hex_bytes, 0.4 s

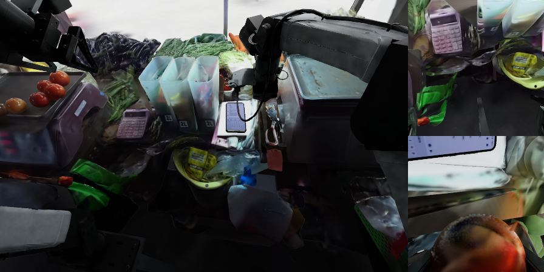R 166 376 487, 17 90 40, 9 -42 91, 53. L -281 164 335, 9 89 45, 98 -1 -18, 98. Camera 566, -6 77 64, 100 8 0

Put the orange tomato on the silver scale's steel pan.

7FE7DC7107FD7F18037AC800800800800800800000
